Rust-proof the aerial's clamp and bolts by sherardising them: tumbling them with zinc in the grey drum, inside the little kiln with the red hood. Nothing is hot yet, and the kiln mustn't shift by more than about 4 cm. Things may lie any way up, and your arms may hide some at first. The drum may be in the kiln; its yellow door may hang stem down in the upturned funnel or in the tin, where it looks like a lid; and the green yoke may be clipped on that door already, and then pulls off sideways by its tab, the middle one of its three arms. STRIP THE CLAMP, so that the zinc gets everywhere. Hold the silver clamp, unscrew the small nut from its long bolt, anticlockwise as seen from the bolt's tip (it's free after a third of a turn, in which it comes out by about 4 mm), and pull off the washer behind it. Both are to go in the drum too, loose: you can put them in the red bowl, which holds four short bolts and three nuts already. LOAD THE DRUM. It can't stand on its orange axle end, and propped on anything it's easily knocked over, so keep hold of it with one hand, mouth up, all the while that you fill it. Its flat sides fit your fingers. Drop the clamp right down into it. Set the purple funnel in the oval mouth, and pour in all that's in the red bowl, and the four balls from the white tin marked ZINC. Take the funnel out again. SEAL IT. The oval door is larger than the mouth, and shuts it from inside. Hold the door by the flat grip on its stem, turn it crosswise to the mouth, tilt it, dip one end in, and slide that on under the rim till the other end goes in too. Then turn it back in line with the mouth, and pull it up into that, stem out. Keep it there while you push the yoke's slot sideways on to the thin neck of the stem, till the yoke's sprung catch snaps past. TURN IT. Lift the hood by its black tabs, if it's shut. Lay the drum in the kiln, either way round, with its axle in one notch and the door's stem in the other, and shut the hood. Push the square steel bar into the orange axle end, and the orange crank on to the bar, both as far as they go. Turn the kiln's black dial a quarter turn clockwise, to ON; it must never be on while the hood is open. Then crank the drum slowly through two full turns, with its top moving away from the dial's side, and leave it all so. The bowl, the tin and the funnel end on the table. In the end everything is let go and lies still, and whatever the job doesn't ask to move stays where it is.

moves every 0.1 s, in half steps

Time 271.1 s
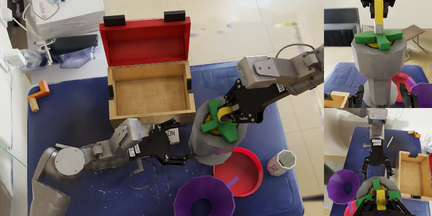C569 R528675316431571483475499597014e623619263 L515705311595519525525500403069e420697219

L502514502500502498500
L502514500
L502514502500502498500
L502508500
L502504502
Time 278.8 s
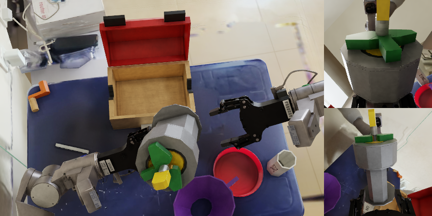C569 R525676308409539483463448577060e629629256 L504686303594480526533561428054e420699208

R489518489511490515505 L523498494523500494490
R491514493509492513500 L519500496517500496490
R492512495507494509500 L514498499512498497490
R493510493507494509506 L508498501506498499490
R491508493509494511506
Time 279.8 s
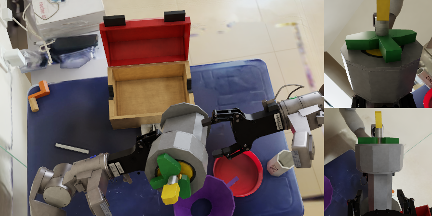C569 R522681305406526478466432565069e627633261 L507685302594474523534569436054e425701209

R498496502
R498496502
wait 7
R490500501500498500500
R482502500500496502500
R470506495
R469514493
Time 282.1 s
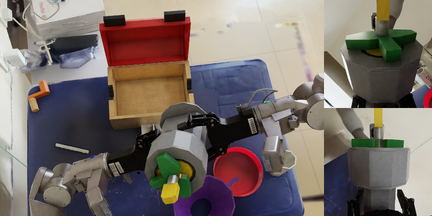C569 R510683303406525476466431564063e623636266 L507685302594474523535568436054e425701209

R498500498500498500469
R500502500500500500480
R500500500500500502485
R500500500500500502484
R500500500500500500485
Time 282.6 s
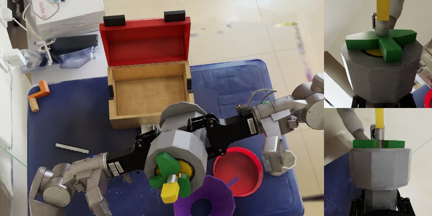C569 R509683302406525476466431564054e622637266 L507685302594474524535568436054e425701209

hold
hold
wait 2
L500500498500500500517
L500500498500500500517
L486506497498500500513
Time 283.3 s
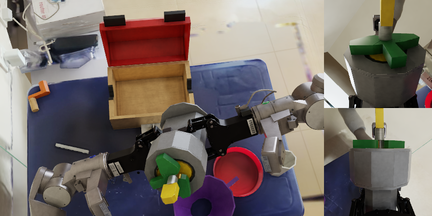C569 R510684302407526476464432564054e622637266 L507684302593473523535568436068e424700209

R498494500 L472514495
R500496502 L467518493
R500496502 L470520495
R500496500 L474520495
R498496500 L478518496
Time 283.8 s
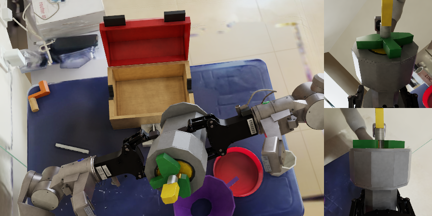C569 R510684302406526476465432564054e622637266 L500685300593472523536568436069e420699208

R498496500 L482516498
R500496500 L484514498
R498496500 L484514496
R498496500 L484516496
R500496500 L486516499
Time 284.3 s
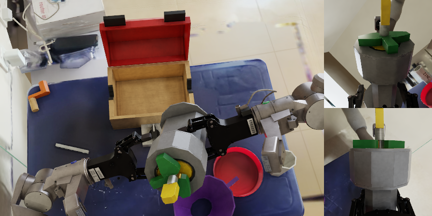C569 R510684302406526476465432564054e622637266 L496687299593473523536568436069e418698207

R500496500 L492512499
R498496500 L496510500e506504497
R498496500 L498510500e508504499
R500496500 L500508502
R500496500 L500508502
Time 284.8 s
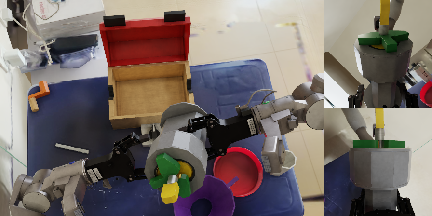C569 R510684302406526476465432564054e622637266 L496687299593473523536568436069e419698206

R498496500 L500508502
R498496500 L500508502
R500496500 L500508502
R500496500 L500508502
R498496500 L498508500
R498496500 L498504500
R500496500
R500496500
R495480508498504496490
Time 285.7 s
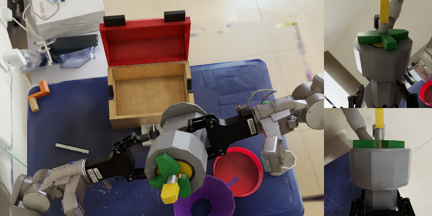C569 R510684303407527476464433565054e623636266 L496688300594474523535568436069e419698206

R492466517497508492490
R487432531498514484490
R486412543496518476490
R481396546500520476490
R479400548500520476490
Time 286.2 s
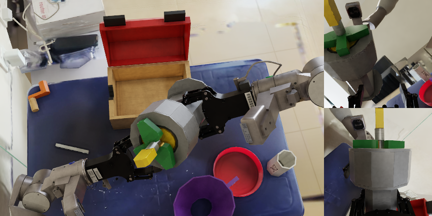C569 R507669313411545489463445575054e623627266 L496688300594474523535568436069e419698206

R480424544499518474490
R477444546501520474490e473470525
R479462548499520474490e469472531
R479472548497520474490
R479488550497520472490
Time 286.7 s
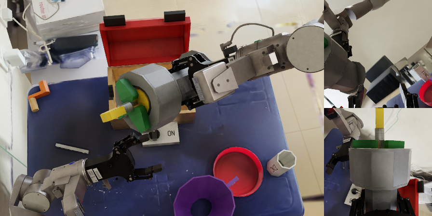C569 R502660325426567503466458584054e615618273 L496688300594474523535568436069e419698206

R479496548499520472490
R479520548497520472490
R481538548497520472490
R483550547497520474490
R484552545496518476490
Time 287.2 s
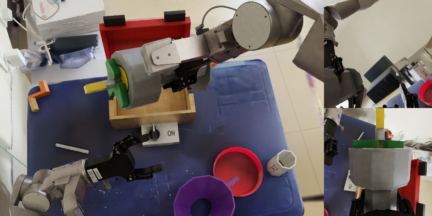C569 R498669337447584512474470592054e600611282 L496688300594474523535568436069e419698206

R489540531496512481490e451506527
R491546527498510484490e457514526
R487554529497512486490
R487564529498514482490
R494540518497508488490
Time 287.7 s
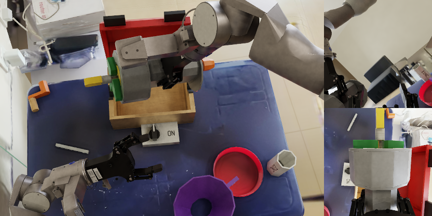C569 R496682344462591514480477595054e587613288 L496688300594474523535568436069e419698206

R494540518499506490490
R495554526499510488490
R494566523497512486490
R496546518497508490490
R496536516499506492490
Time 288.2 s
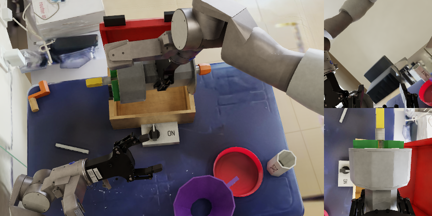C569 R494694348472595515485480597054e578617292 L496688300594474523535568436069e419698206

R498534518499506490490
R497532514499506492490
R497526512499506494490e479522506
R499520510501504494490e483520504
R497516508
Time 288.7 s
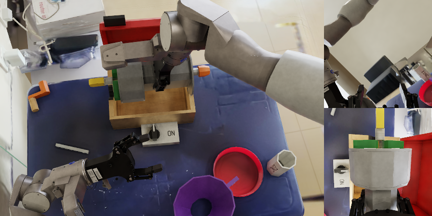C569 R494702351478596515488482598054e572621293 L496688300594474523535568436069e419698206

R495512506500502498490
R499510510500504496490
R499510510
R501514508500502496490
R501510506
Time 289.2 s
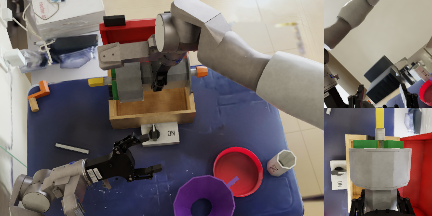C569 R493705352480597515489482598054e569622294 L496688300594474523535568436069e419698206

R502502502
hold
R504498502
R502498502
R502498504
R502498502
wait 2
R504508504
R504516504500502500490
R502538502
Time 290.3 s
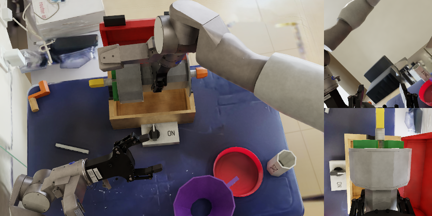C569 R493707353481597516490482598054e568624294 L496688300594474523535568436069e419698206

R500552502500504502490
R500558498
R500554498
R500536500
R500530500
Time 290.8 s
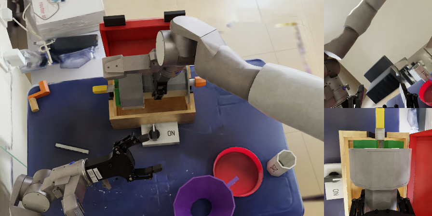C569 R493719353480597516491483598054e567631294 L496688300594474523535568436069e419698206

R500528500
R500528500
R500522500
R500514502
R500512502
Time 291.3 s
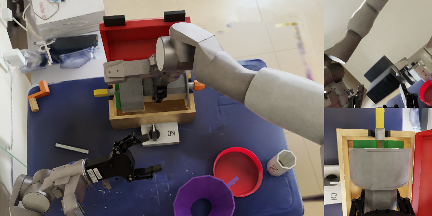C569 R493724353480597515491483598054e567634295 L496688300594474523535568436069e419698206

R500514502
R500516500
R502516500
R500512500
R500506500500500500517
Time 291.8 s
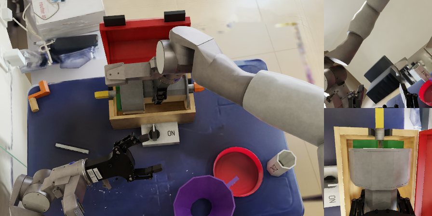C569 R493727353480597516491482598055e566635294 L496688300594474523535568436069e419698206

R500502500500500500517
R500502500500500500512
R502504500
R502504498
R502504498
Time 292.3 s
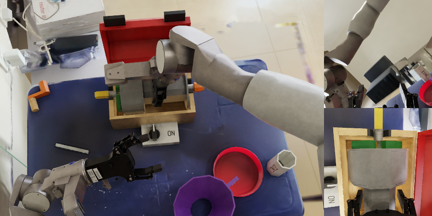C569 R493726353480597516491482598069e566635294 L496688300594474523535568436069e419698206

R502504498
R502504498
R502504498
R502504498
R502504498
R502504498
R500504498
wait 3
R502488496
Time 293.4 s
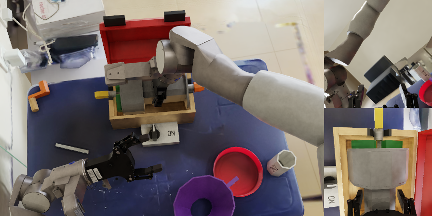C569 R493726353480597516491482598069e567635294 L496688300594474523535568436069e419698206

R507476495
R513448493
R515428491
R514414497502500504500
R516412500
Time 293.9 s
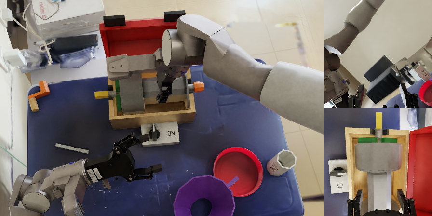C569 R497712351480597515491483598069e574627294 L496688300594474523535568436069e419698206

R524404520502504516490
R526398541503508528490e570486485
R537402554505512533493e572500483
R533408554505512535500
R530432545501510528489
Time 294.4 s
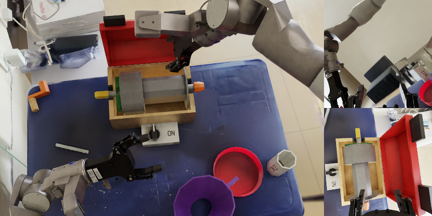C569 R503689361458589520503479598057e588624290 L496688300594474523535568436069e419698206

R526448539502508522489
R525460537502508522488
R528462541501508526493
R530472545503510526493
R528482541502510524500
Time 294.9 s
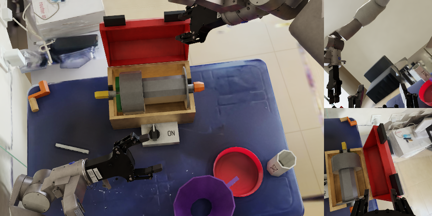C569 R509679371441577525513479597041e595627288 L496688300594474523535568436069e419698206

R523490530500506518500
R520494526500506516500
R516496522501506514500
R516500518501504510500
R513498515501504510500
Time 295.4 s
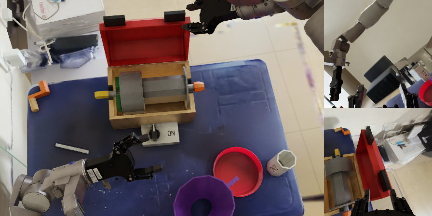C569 R513678376433569528519480596040e597631287 L496688300594474523535568436069e419698206

R511498515501504510500e504520498
R511500515501504508500
R511500513499504508500
R509498511499502508500
R507498507
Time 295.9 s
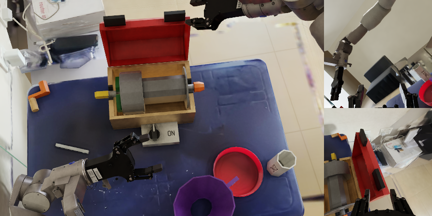C569 R514678379429564529523481596040e598634287 L496688300594474523535568436069e419698206

R504500502
hold
R502496502
R502496502
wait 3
R494502501
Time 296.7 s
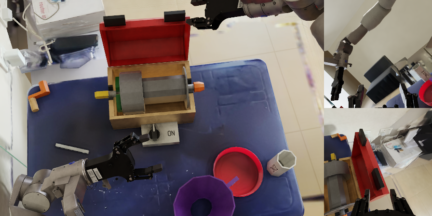C569 R515678380429564529523482596040e597634287 L496688300594474523535568436069e419698206

R488506503
R478514504
R473518505
R475516506
R485510505
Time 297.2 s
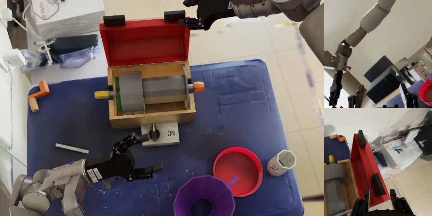C569 R510681381429563529523482596040e594635289 L496688300594474523535568436069e419698206

R489510505502500500490
R489512505502500500490
R488514503500500498494
R488512503
R488512503
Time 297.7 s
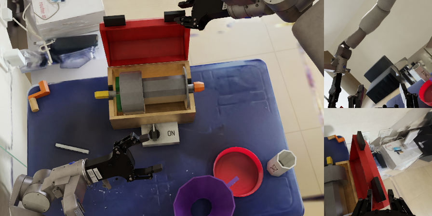C569 R508682382429563530523481595031e592636289 L496688300594474523535568436069e419698206

R490514503
R494510501
R496506500
R498504500
R500504500
R500504500
R500504500
R500504500
R498504500
R498504498
R498504498
R498504498
R500504500
R500504500
R500504500
R498504498
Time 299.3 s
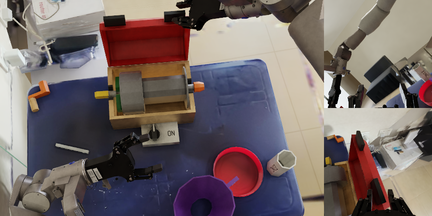C569 R507683383429563530523481595031e591636290 L496688300594474523535568436069e419698206

R498504498
R498504498
R498504498
R498504498
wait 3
R501498490504496500493
R502498478508494501493
R508498459516488500494
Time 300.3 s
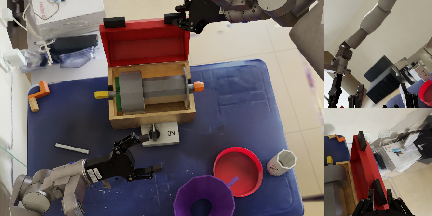C569 R506683380428562531520475595025e594637288 L496688300594474523535568436069e419698206

R510500443520482498500
R510504437520482498495
R510508439520484498500
R510514439520484496495
R508520438520484496500
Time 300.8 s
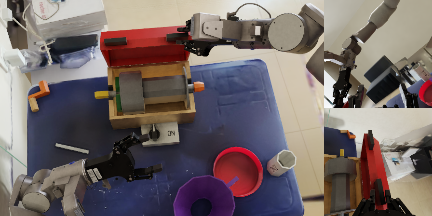C569 R508683365424556533505455589019e608638280 L496688300594474523535568436069e419698206

R508524438520484498495
R510528439520484498500e540520464
R510536439522484496500e538522464
R510538441524484496500
R510540443524484496500
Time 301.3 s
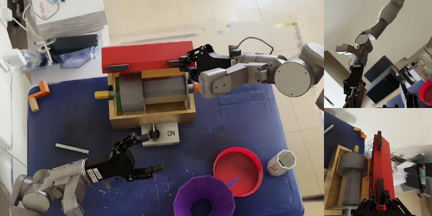C569 R509689351421550534491435575016e617641272 L496688300594474523535568436069e419698206

R509544447522486496500
R509550451522486496500
R509552453525486494500
R508554459525486494504
R508554461524486496500
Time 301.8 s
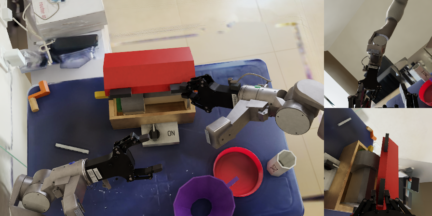C569 R510700340418544535479419554018e621644267 L496688300594474523535568436069e419698206

R507556467525486494505
R507558471525486494500
R506556477525488494500
R506554482523490494500
R503536488514494497500e496522496
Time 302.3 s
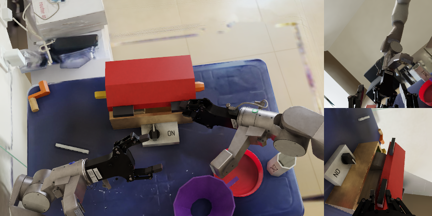C569 R511713333415540535470410531021e621648265 L496688300594474523535568436069e419698206

R503530494510496497500e496520496
R502526498514494497500
R504524498512494497500
R504518500506498499500
R502514500506498499500
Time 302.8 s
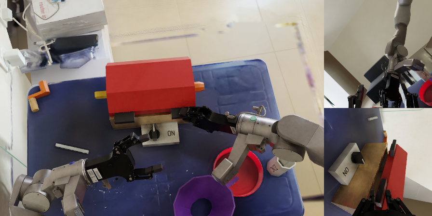C569 R511718332414538535467408520021e620651265 L496688300594474523535568436069e419698206

R502514500508498499500
R502516500508498499500
R502516500508498497500
R502516500508498497500
R502510502
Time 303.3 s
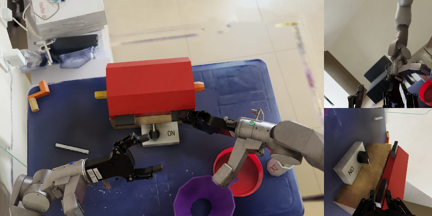C569 R511722332414537536465407513021e619653266 L496688300594474523535568436069e419698206

R502504502
hold
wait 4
R506498501500500500509 L490504499496496500500
R510496499500500500509 L478508498492490497500
R527488491500500500509 L458516494485480492500
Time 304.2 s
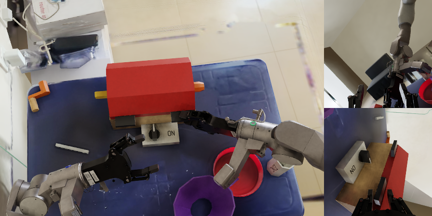C569 R512722331414537535465407512030e620652265 L492689300592473530540564435069e418697201

R542482484500500500505 L443522490479474490500
R529486475492508503500 L437526488477472492500
R505492466481514504500 L435524488477472492500
R474504457475516506500 L435524486477472490500
R458512462473518507500 L435526488475472489500
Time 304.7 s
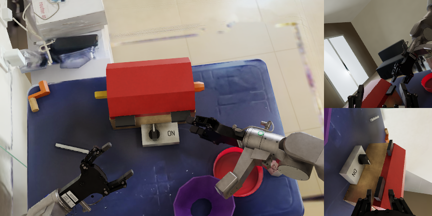C569 R514720325417539540471409528033e624650260 L476695298578475557562546436069e418693182

R446514458471518507500 L437526488475472489500
R442512460471518507500 L437524486477472490500
R439508464471518507500 L437524486477472490500
R441510468471518507500 L435524488475472489500
R441508470471516509500 L435522488475470489500
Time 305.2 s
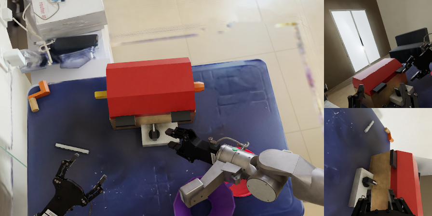C569 R501724318423546545484419556033e619657264 L459701295558484580581526447069e421686166

R440510472471518509500 L435522488477470490500
R440510474473518507500e465546511 L437522486477472490500
R438508474473518509500e461550510 L435522488477472490500
R438510478471520509500 L437522488477472490500
R438508480471518509500 L437522488477472490500
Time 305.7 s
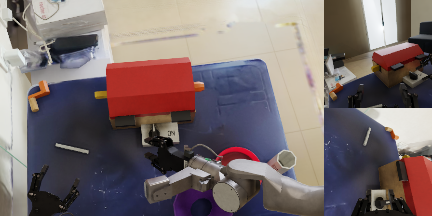C569 R487727313429553546502436577033e610667267 L442708293534499594594508466069e425679155

R437506484471518509500 L435522488477470490500
R443510490471520507500 L435522488477470492500
R440510492473520507500 L465510490486484495500
R440510494473520507500 L490498497
R438510494471520509500
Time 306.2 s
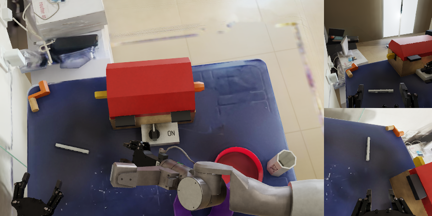C569 R473730311434561544521459589033e595678269 L432711291519510598598500481069e429675150

R438508498471520509500e433552485
R440510500473522507500e430552481
R440512500471522509500
R444510500473518507500
R453508505477516506500
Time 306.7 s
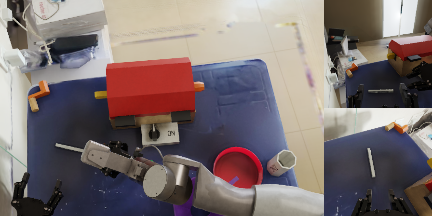C569 R459733311438567540539483590033e579688266 L432711291519510598598500481069e429675150

R459506506481514506500
R478504504490508503500
R484502502492506503500
R483504504492508503500
R481504504492508501500
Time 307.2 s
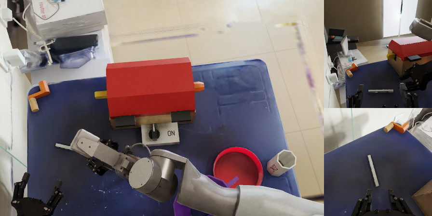C569 R453735312439569538547493588033e571691264 L432711291519510598598500481069e429675150

R482504500492506501500
R484502502492504503500
R486504503492504503500
R485502505494506501500
R490500501496504502500
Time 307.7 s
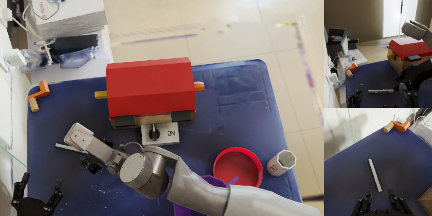C569 R449735313440571537550498586033e566692263 L432711291519510598598500481069e429675150

R494500499
hold
hold
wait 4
R494506501
R486512503498500500500
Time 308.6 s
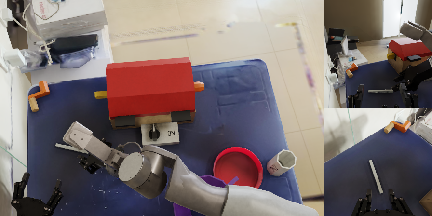C569 R448736313439571536551500586033e564692263 L432711291519510598598500481069e429675150

R479520506
R477522510
R483524510
R491514507
R491510505
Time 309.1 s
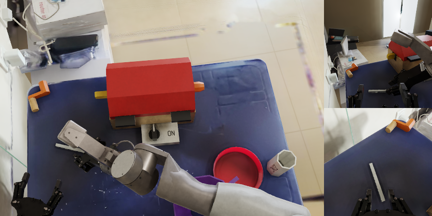C569 R444741315439571536551501586033e560691264 L432711291519510598598500481069e429675150

R489510505
R489512505
R491512505e493490513
R491510505e492488515
R493510507
